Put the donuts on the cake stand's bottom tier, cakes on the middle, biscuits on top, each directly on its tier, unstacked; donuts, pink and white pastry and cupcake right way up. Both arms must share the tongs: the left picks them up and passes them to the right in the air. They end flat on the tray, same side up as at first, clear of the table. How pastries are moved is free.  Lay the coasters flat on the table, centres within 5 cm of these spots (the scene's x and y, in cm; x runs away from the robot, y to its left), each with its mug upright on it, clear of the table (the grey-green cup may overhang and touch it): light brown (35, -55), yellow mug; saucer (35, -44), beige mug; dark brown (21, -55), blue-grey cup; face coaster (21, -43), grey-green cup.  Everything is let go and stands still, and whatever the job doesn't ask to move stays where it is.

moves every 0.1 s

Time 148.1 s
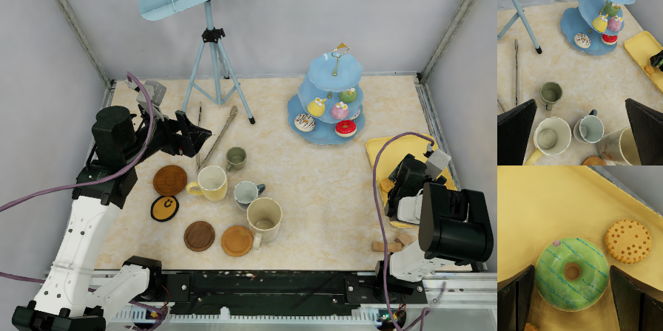C561 R620730366566541563569500428071 L465656361563525574577463448089

R499503500499500500492
R499503499499500500492
R499503499499500500492
R499503500499499500492
R499503500499499500492
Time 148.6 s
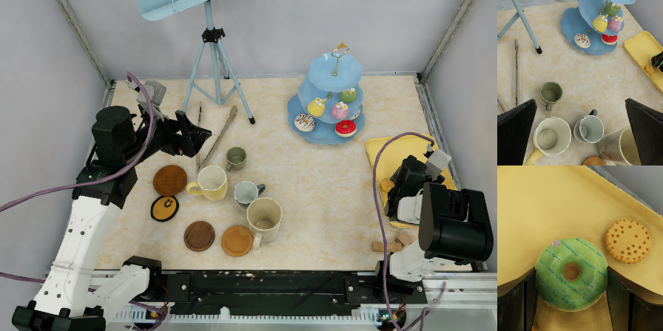C561 R620730366566541563569500428060 L465656361563525574577463448089

R499503500498499500492
R498503500498499500495
R499503499498499500495
R499503499498499500506
R498503500
R499503499
R499503499
R499503500
R498503500
R499503500
R499503500
R499503500
R499503499
R499503500
R499503499
R498503500
R499503500
R499503500
R499503500
R499502500
R499502500
R499502500
R499502500
R499502500
R499502500
R499502500
R499502500
R499502500
R499494500
R499487500
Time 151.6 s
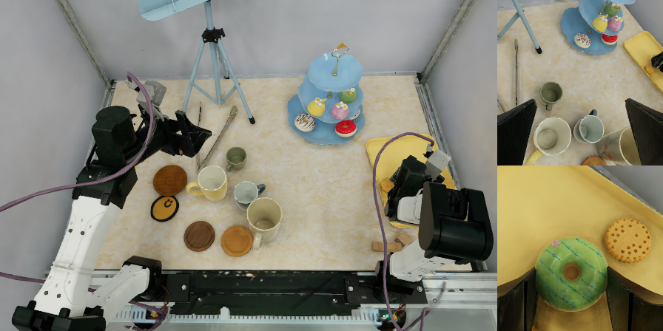C561 R620730366566541563569499428060 L465656361563525574577463448089

R499473500
R499459502
R496447507502499499500
R493444509503498498500
R481459510502494497500
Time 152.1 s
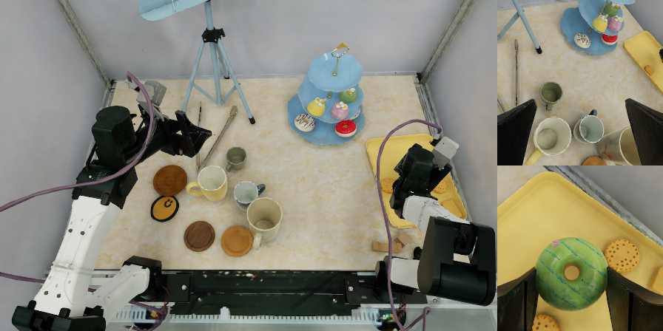C561 R617715368564539566571501430060 L465656361563525574577463448089

R472474511502492495500
R474485510501493495500
R472489513503492495500
R472491514505491495500
R465492517506489496500
